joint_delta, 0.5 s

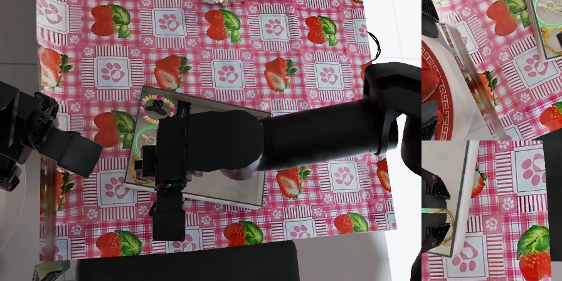R joints -64 -1 111 -83 28 9 67, 267 117 38, 0 0 -100, 7 100 0, 6. L joints -71 77 -107 -120 -15 22 -57, 312 336 104, 0 0 -100, -89 45 0, 82. Camera 154 212 858, 21 -25 -95, -8 -97 23

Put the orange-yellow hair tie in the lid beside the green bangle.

R541501473534541473507494 L500500500500500500500499
